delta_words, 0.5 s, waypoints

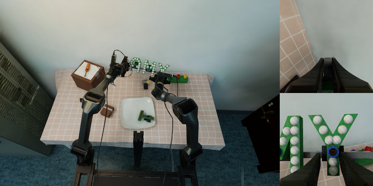R 164 861 713, 19 30 93, 97 6 -22, 33. L -74 865 802, 25 62 74, 19 -78 59, 12. Camera 1019, 2 84 54, 100 -2 0

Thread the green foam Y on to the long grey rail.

R left 77 up 44 near 45 tipaway 2 ccw 16 tipleft 1 open 1 L right 1 near 1 tipaway 0 close 12
